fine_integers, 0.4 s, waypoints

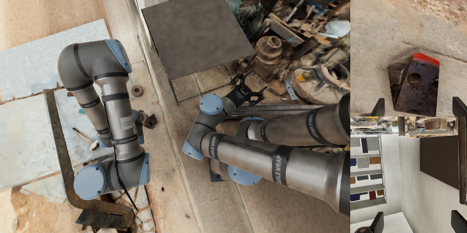R 359 -404 521, 57 -81 14, 81 58 1, 88. L 313 130 55, 13 -20 -97, 84 54 0, 88. Camera 81 -1 1054, 24 -5 -97, -7 -100 4
35876,-40353,52081,6897,13107,-7690,8759,31314,13048,5470,13967,25713,-1683,8751

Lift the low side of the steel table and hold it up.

36132,-40076,52061,6422,13218,-7748,8760,31289,13057,5457,13907,25701,-1732,8754
